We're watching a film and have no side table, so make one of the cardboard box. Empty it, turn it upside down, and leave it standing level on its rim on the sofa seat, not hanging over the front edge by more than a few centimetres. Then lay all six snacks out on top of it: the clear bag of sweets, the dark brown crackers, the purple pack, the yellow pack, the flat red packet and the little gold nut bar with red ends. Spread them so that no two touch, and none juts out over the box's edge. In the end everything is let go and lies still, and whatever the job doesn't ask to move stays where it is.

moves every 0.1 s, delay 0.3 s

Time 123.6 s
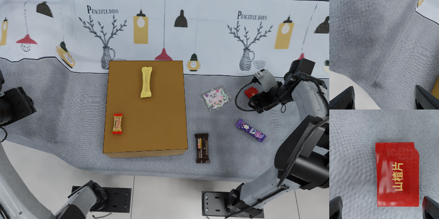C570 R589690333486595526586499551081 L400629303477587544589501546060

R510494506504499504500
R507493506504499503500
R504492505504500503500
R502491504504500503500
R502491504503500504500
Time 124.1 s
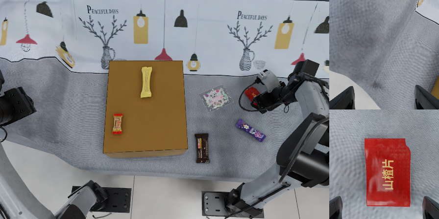C570 R592692334485595527585498552081 L400629303477587544589501546060

R502492503503500504500
R502492503503500504500
R502492502503500504500
R502492502502500503500
R502492502502501503500
R502492502502501504500
R502492502502501504500
R502492502502501503500
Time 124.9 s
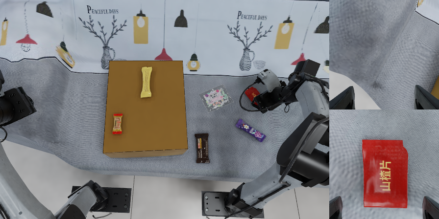C570 R593692334485595528585498553081 L400629303477587544589501546060

R502492502502501503500
R502492502502501504500
R502492502502501504500
R502492502502501503500
R502492502502501503500
R502492502502501503500
R502492502502501503500
R502492502502501503500
R502492502502501503500
R500494500501500503500
R498497499
R497499498
R498499498
R498499498
R495510498
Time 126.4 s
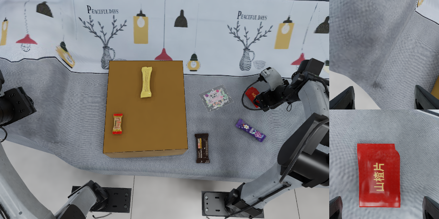C570 R594690336484594531585497552081 L400629303477587544589501546060

R492518498499497501500
R491520496498497502500
R489524497498497502500
R489523499498497502500
R490518499499497501500
R490518500499497501500
R488517500499497501500
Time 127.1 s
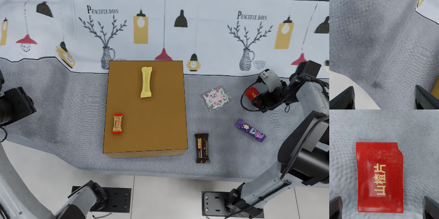C570 R594693336483594530585498553081 L400629303477587544589501546060

R488516499499497501500
R488517498499497502500
R490517497499498502500
R490516497
R490516496498498501500
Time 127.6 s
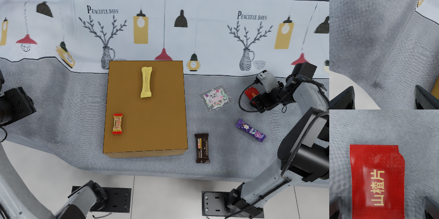C570 R593697337483594531585497553081 L400629303477587544589501546060

R490519495498498501500
R490520494497498501500
R490520494497498501500
R491520493496498501500
R491520492496498501495
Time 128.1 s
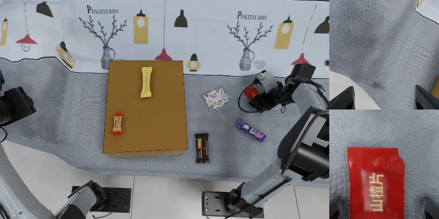C570 R593698338483593532584497553081 L400629303477587544589501546060

R491520492496498501495
R491520492496498501495
R492520492496499500495
R492520492496499500495
R493520492496499500495
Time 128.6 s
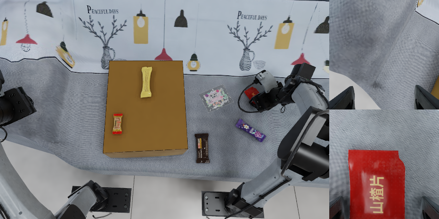C570 R593698338482593533584497554077 L400629303477587544589501546060

R494520492495499499495
R494520491495499499495
R494519491495499499495
R495519491495499499495
R495520491495499498495
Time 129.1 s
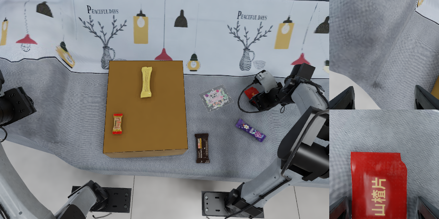C570 R592698338481592534584498554068 L400629303477587544589501546060

R495519491495499498495
R495519490495499498495
R496519490495499498495
R496520490494499498495
R496519490494499498495
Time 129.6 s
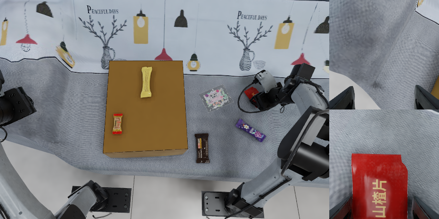C570 R592698339480592534584498554058 L400629303477587544589501546060

R497519490494499497495
R497519490494499497495
R497519490494499497495
R497519490494499497495
R497519490494499497495
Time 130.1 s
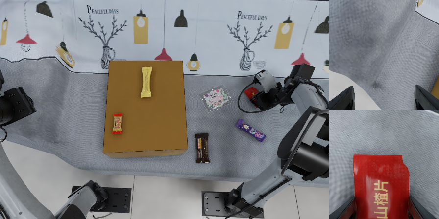C570 R592698339479592534584498554051 L400629303477587544589501546060

R497519490494499497509
R497519490494499497500
R497519490494499497500
R496519490494499498500
R496519490494499498500
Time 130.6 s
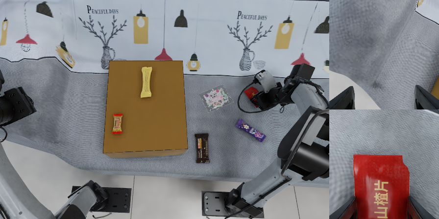C570 R591698339479592535584498554050 L400629303477587544589501546060

R496519490494499498500
R496519490494499498500
R496519490494499498500
R496519490494499498500
R498497494494499498500
R500476499494499498500
R488459496492503497500
R475446492492507497500
R460453479490509499500
R456457473490510500500
R460463471491511499500
R473478473492510500500
